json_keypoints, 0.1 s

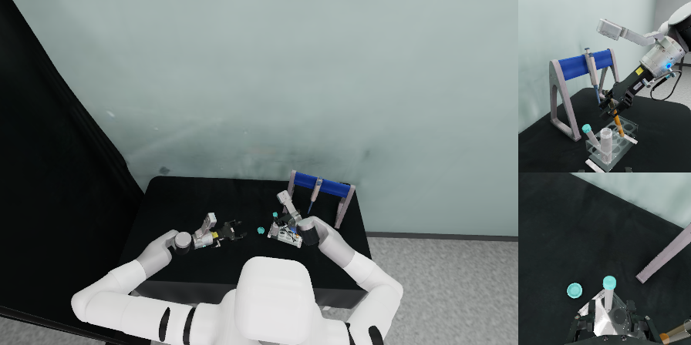R 491 -41 181, 61 36 -71, 55 -84 5, 38. L 405 133 200, 48 -83 -27, -87 -50 0, 50. Camera -94 24 1215, 63 4 -78, 9 -100 1
{"right": {"points": [418.1, -83.9, 265.7, 475.2, -16.4, 179.5, 507.0, -65.0, 182.1]}, "left": {"points": [346.9, 232.9, 232.1, 374.3, 115.2, 199.9, 435.2, 150.4, 200.0]}}

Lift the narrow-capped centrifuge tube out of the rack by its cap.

{"right": {"points": [423.6, -81.3, 259.4, 481.3, -14.6, 173.2, 512.2, -62.0, 175.9]}, "left": {"points": [348.7, 232.3, 232.2, 378.1, 115.6, 200.8, 434.8, 148.3, 200.8]}}
